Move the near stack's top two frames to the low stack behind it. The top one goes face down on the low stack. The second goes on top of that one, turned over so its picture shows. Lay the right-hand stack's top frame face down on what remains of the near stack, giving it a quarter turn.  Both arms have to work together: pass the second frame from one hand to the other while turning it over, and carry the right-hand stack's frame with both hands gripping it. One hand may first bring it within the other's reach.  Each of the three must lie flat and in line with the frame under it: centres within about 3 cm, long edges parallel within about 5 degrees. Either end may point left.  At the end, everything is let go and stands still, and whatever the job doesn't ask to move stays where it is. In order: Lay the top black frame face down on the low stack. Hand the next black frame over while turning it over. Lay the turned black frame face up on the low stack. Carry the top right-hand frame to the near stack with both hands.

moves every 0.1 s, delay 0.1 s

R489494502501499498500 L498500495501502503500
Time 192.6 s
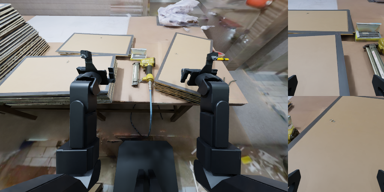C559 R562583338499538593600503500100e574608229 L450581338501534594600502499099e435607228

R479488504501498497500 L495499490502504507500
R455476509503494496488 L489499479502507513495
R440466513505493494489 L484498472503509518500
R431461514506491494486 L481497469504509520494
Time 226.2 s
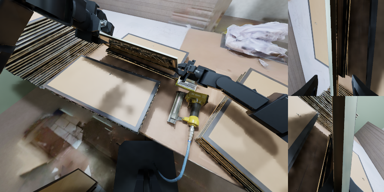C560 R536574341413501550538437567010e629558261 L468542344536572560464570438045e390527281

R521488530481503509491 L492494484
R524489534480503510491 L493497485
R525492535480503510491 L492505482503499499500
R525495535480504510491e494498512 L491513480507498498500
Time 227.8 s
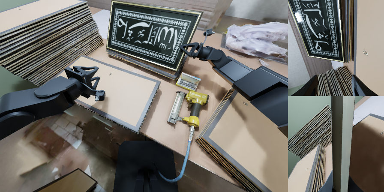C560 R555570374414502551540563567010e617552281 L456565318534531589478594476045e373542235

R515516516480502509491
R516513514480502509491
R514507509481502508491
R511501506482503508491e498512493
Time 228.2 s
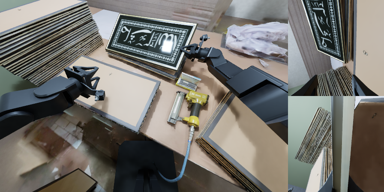C560 R558577380413506550528588538010e612555284 L456565318534531589478594475045e373542235

R511492503484503509491e501514489
R510490500486503511491
R508485499486502511491
R507471501489501510491
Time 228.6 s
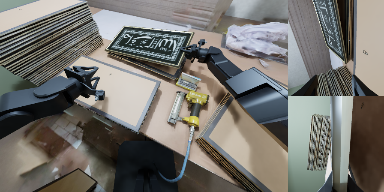C560 R559579382415511551517598508010e611558282 L456564318534531589478594475045e373542235

R508466502494501508491e501506494
R511467504497501506491e498509495
R508474504501502507491
R502486499503500504490 Le499496503
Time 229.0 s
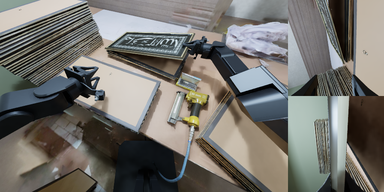C560 R561573383415512551510599493011e611559281 L456564318534531589478594475045e373541235

R500490497503499502490 Le499496503
R501490498504499502490 L500503499
R501488499504499502490 L501504499
R502488500504499502490 L501504499
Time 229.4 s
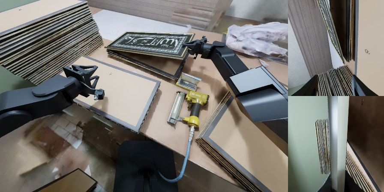C560 R560573383415512551509599492011e611560281 L455564318534531589478594476045e373540236

R502491500503500502490 L501502499
R502493501
R501495500
hold
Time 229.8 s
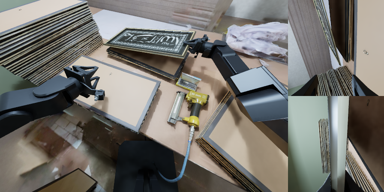C560 R561570383415509551508600495011e611560281 L455564318534531589478594475045e373540236

hold
hold
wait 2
R501506499
R500510498
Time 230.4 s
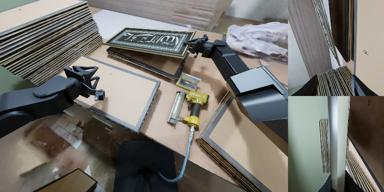C560 R560570383414508551507600496011e611560280 L456564318534531589478594475045e373540236

R501518497498500499490
R501525497497500498490e487518496
R501527499497500497490e484520497
R500525501495502500490
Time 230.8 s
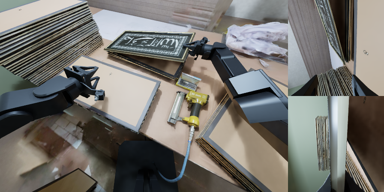C560 R561575381414511550510599497011e610563279 L456564318534531589478594475045e373540236

R502520501496501496505
R506522501495501492500
R506527500492501489514e499500501
R507532499490501485513e501497502
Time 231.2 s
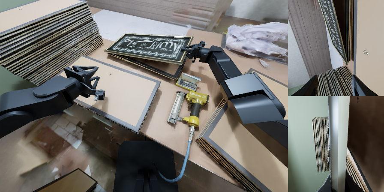C560 R560580381415515550514599493013e607566279 L456564318534531589478594475045e373540236

R505529499490501486518
R503531498490500484509
R503532497490499483514
R507534497489500482510
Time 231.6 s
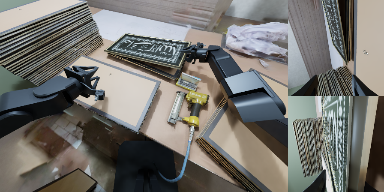C560 R560587381419533548528595483034e607565281 L456564318534531589478594475045e373540236

R512531495490501484512
R516527493492500486507
R524523489494500489500
R531520487495501492500
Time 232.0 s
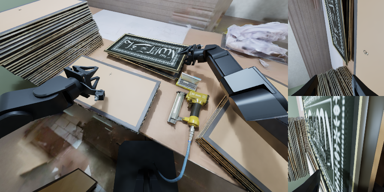C560 R560592380423547544541588477048e608562282 L456564318534531589478594475045e373540236

R534516485496502494500
R534517482495502495500
R530504482495502496500
R528492485496502496500
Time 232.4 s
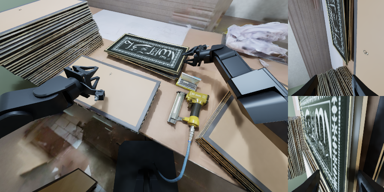C560 R568591377425550543544587476049e613560278 L456564318534531589478594475045e373540236

R525480482503501492500
R524478477507501489500e524499473
R524477465514500484500e529503459
R523483458519500481500
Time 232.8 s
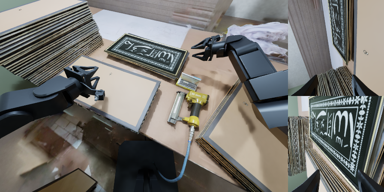C560 R575575371428549550550586488049e622558270 L456564318534531589478594475045e373540236

R520485455521498477500
R519484459521498476500
R512495467516494474500
R508508474511492471500
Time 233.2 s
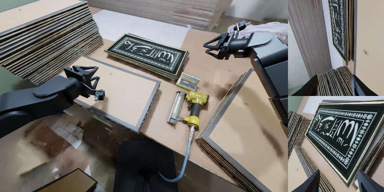C560 R580561356439546565571568519049e633556254 L456564318534531589478594475045e373540236

R504518484508491470500
R501526487506490468500
R501526490505490468500
R503521490505490468500e505486502
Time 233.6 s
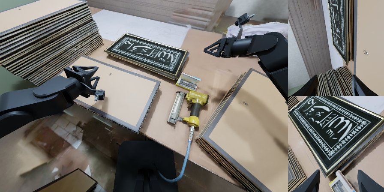C560 R578561350450556566586529542049e638549251 L456564318534531589478594475045e373540236

R504520490506490468506e504488502
R502521491506490469506
R504520491506491468505
R504519491507491468500
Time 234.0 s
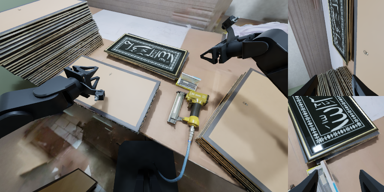C560 R576563347465565567580484558054e639545253 L456564318534531589478594475045e373540236

R503519490507490468500
R503519489507490469500
R504518490507490469500
R504518490507490469500
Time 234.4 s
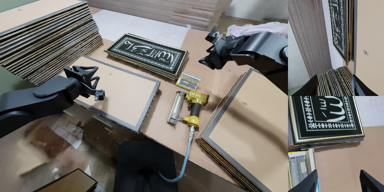C560 R573564343481566573552444564055e639541255 L456564318534531589478594475045e373540236

R503516491508490469505
R502516490508490470505
R502516492506492475500
R503516493503495481500
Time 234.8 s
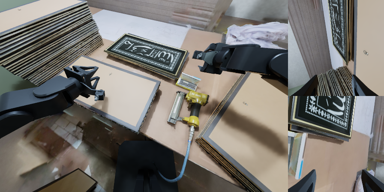C560 R571565340495560580512421560059e639539258 L456564318534531589478594475045e373540236

R506514498501498489500
R507513500499501496500
R509512502499503497500e500504498
R509513501498503497500e499505498
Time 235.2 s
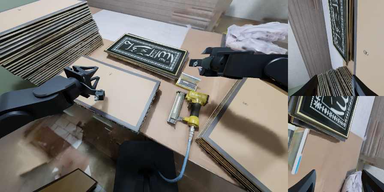C560 R570566338497558582500418558059e639538259 L456564318534531589478594475045e373540236

R508512502499503499500
R506514501498502499500
R506513501498502498500
R505508501
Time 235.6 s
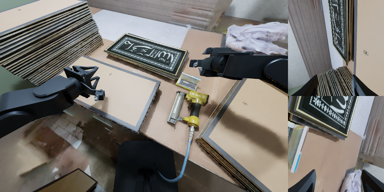C560 R571566338498557582499418557059e639539258 L456564318534531589478594475045e373540236

R504507501
R502505501
R501503501
hold
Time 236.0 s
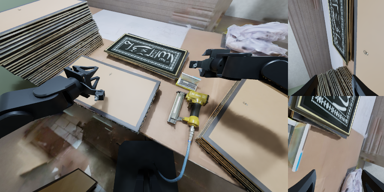C560 R572568339500558582499418558059e639539258 L456564318534531589478594475045e373540236

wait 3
B495501495
B491503489
B486504485
B482505482
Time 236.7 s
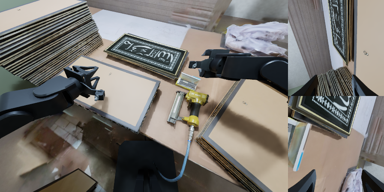C560 R572568338500558582499418558059e639539257 L456564318534531589478594475045e373540236

B481504481
B480504481
B480503481
B480503481
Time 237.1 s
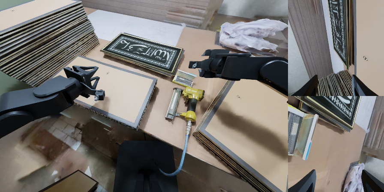C560 R568574341500558582499418558059e635544260 L452570320534531589478594475045e369546237

B480504481
B480504481
B480504481
B480504481
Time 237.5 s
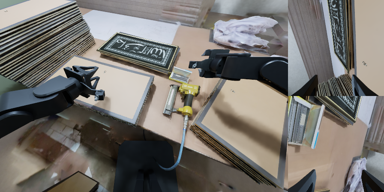C560 R571573336500558582499418558059e638544255 L455569315534531589478594475045e372545233

B481503481
B481503481
B481503481
B481504480
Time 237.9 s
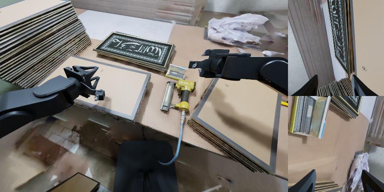C560 R570573337501558582500418558059e635544256 L453569319536531588477594476045e369545238

B480504481
B480504480
B480503481
B480503481
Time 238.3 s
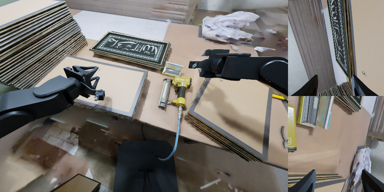C560 R568574340500558582499418558059e635544259 L452569319534531589478594475045e369546237

B480503481
B481503481
B481504481
B481504481
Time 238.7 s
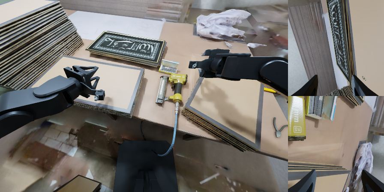C560 R573575338501558582500418558059e638545257 L456570320536531588477594476045e371547239

B481504481
B480504481
B480504481
B480504481
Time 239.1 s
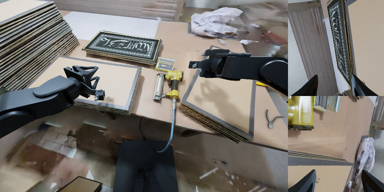C560 R569573338500558582499418558059e635543258 L452569318534531589478594475045e369545236

B480504481
B481504481
B481504481
B481504481
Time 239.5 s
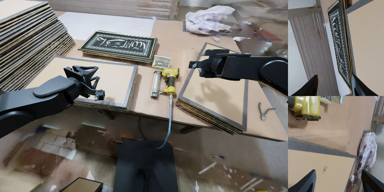C560 R569573339501558582500418558059e635543258 L453569320535531588477594476045e369545239

B481504480
B481504481
B481505481
B481505481
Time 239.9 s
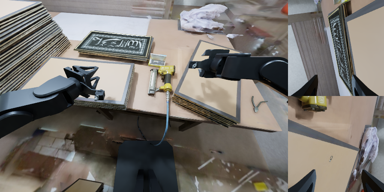C559 R570574339500558582499418558059e637545259 L454570319534531589478594475045e371546237

B481506481
B481506481
B481506481
B481506481
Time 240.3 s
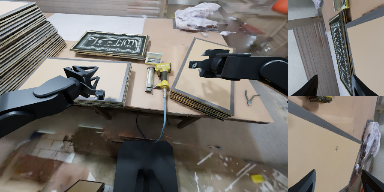C560 R569576337500558582499418558059e636546257 L453571316534531589478594475045e370548234

B481506481
B481506481
B481506481
B481506481
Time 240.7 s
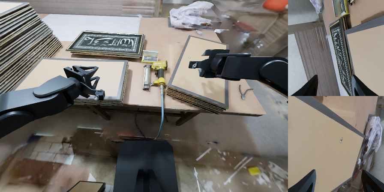C559 R568574341500558582499418558059e634545260 L451570320534531589478594475045e369546238

B481506481
B481506481
B485504486
B490503492
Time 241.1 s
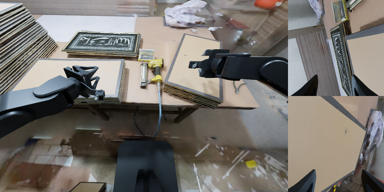C560 R569574338500558582499418558059e635545257 L453570318535531588478594475045e370546236

B495502496
hold
hold
hold
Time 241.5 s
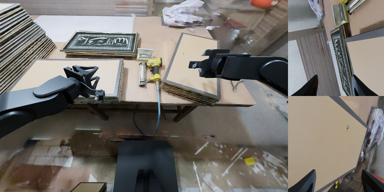C559 R566572341500558582499418558059e632543261 L449568321534531589478594475045e366544239

R499508501
R498517501
R498531501498500501500
R496539502
R498535501
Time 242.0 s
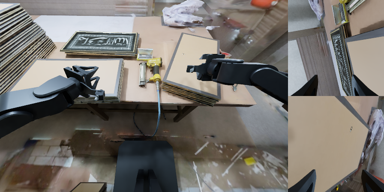C559 R566579342500557582499418557059e632545260 L449568321534531589478594475045e366544239

R498530500
R500519500
R500515499
R499512498
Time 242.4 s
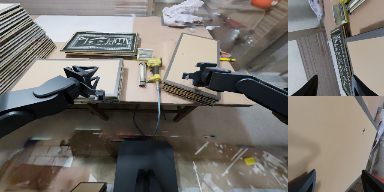C559 R566588341500558582499418558059e630549259 L449568321534531589478594475045e366544239

R499512498
R498515495
R498518494
R498525490
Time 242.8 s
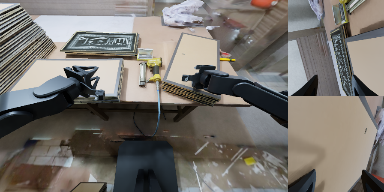C559 R566590341500556583500417556059e630551258 L449568321534531589478594475045e366544239

R499529486496500500500
R499531481494500499500
R499532477492499498500
R499532471491498498500
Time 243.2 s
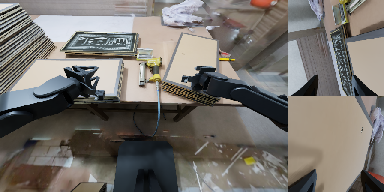C559 R566590341500551586502414551057e630552257 L449568321534531589478594475045e366544239

R498532466491498499500
R498533463490498498500
R498533464490498498500
R498532464490498498500
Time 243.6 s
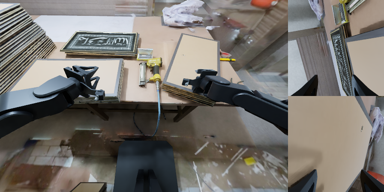C559 R566590336500550586503414550056e632552254 L449568321534531589478594475045e366544239

R499531462490498497500
R499531462490497497500
R499531463490497498500
R500531463490498498500e503503485
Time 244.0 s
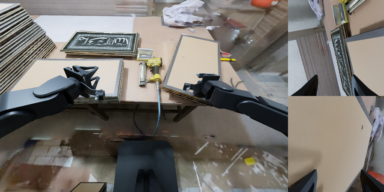C560 R567592328500550586503414550056e635553250 L451570320534531589478594475045e368546238

R500531463490498497500e503504485
R499526464489498498500
R500523466489498498505
R500512469490499498505
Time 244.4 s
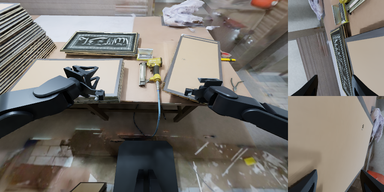C560 R567592322500551586502414551056e637552246 L451570320534531589478594475045e368546238

R500498473491499498500
R499486475494498499500
R500473479498498499500
R498469483
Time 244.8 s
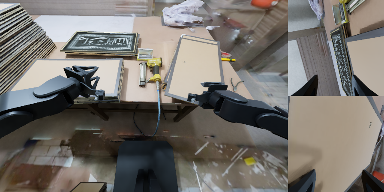C560 R568591312501560580500420560060e639548244 L451570320534531589478594475045e368546238

R498470487
R499479495
R500489500
R500497503
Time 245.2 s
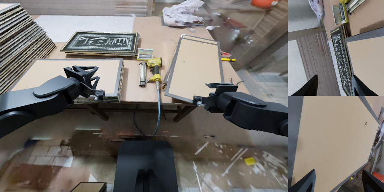C560 R567584307500560580499420560060e641543242 L451570320534531589478594475045e368546238

R500500502
R500500500500500500500
R500500500
hold
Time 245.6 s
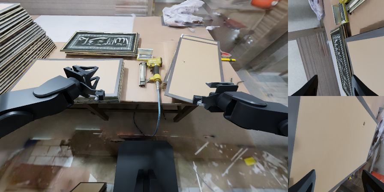C560 R567584307500559581498419559060e641543242 L451570320534531589478594475045e368546238

hold
hold
R500498501
hold
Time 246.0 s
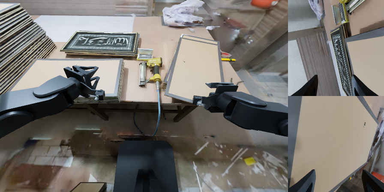C560 R567584307500559580498420559060e641543242 L451570320534531589478594475045e368546238

hold
R496502496502503501500
R491504492503507502500
R478512482503509505500
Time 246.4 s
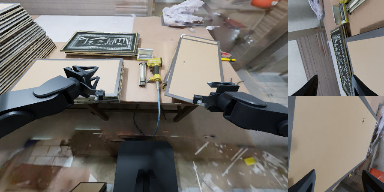C560 R569584307505557582501418557060e640545242 L451570320534531589478594475045e368546238

R469514475504511508500
R470523473501508508500
R476525479501506506500
R490530488499504502500
